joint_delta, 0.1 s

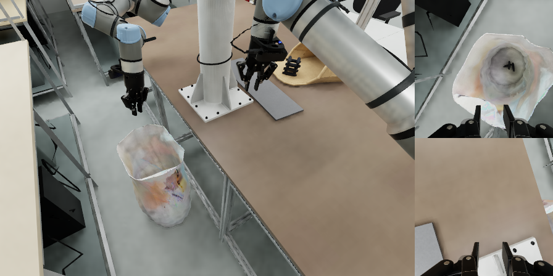R joints -22 -84 149 -113 79 -141, -22 -232 195, -12 -2 -99, -92 37 10, 33. L joints 41 -125 -96 -99 -67 120, -385 47 48, -23 -12 -97, 81 53 -26, 33. Camera -474 -682 634, 34 57 -75, 85 -52 -2

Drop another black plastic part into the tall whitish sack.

R500500500500500500499 L450551411540458517500
